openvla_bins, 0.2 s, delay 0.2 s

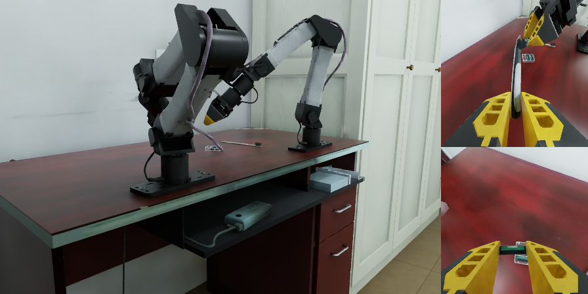R -42 -85 1184, -70 71 9, 6 -6 100, 37. L -128 -61 1025, 22 32 92, 97 4 -25, 14. Camera 232, 0 -98 -18

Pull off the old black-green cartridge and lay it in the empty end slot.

128 139 131 130 128 130 69 134 154 118 103 87 127 0
